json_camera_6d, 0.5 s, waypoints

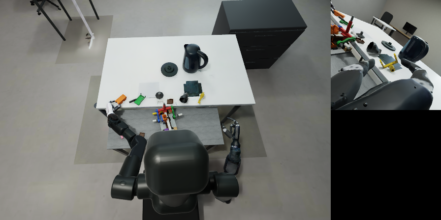R 389 77 984, -68 -66 33, 62 -75 -24, 43, tips -2 95 168, -4 159 182, -10 98 117, -31 99 119, -48 100 120. L -377 -56 1202, 49 -33 81, -80 -54 26, 39, tips -7 107 159, -6 170 168, 8 110 110, 33 113 109, 41 114 111. Camera 1092, -2 -40 -92
{"right": {"position": [0.389, 0.077, 0.984], "rotation": [-0.406, -0.043, -0.913, 0.615, -0.752, -0.238], "gripper": 0.043, "thumb": [-0.002, 0.095, 0.168], "index": [-0.004, 0.159, 0.182], "middle": [-0.010, 0.098, 0.117], "ring": [-0.031, 0.099, 0.119], "little": [-0.048, 0.100, 0.120]}, "left": {"position": [-0.377, -0.056, 1.202], "rotation": [-0.354, 0.770, 0.530, -0.798, -0.544, 0.258], "gripper": 0.039, "thumb": [-0.007, 0.107, 0.159], "index": [-0.006, 0.170, 0.168], "middle": [0.008, 0.110, 0.110], "ring": [0.033, 0.113, 0.109], "little": [0.041, 0.114, 0.111]}}

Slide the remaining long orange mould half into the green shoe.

{"right": {"position": [0.389, 0.077, 0.984], "rotation": [-0.406, -0.044, -0.913, 0.615, -0.752, -0.238], "gripper": 0.050, "thumb": [-0.002, 0.095, 0.168], "index": [-0.004, 0.159, 0.182], "middle": [-0.010, 0.098, 0.117], "ring": [-0.031, 0.099, 0.119], "little": [-0.048, 0.100, 0.120]}, "left": {"position": [-0.376, -0.057, 1.202], "rotation": [-0.358, 0.770, 0.529, -0.797, -0.547, 0.256], "gripper": 0.000, "thumb": [-0.007, 0.107, 0.159], "index": [-0.006, 0.170, 0.168], "middle": [0.008, 0.110, 0.110], "ring": [0.033, 0.113, 0.109], "little": [0.041, 0.114, 0.111]}}
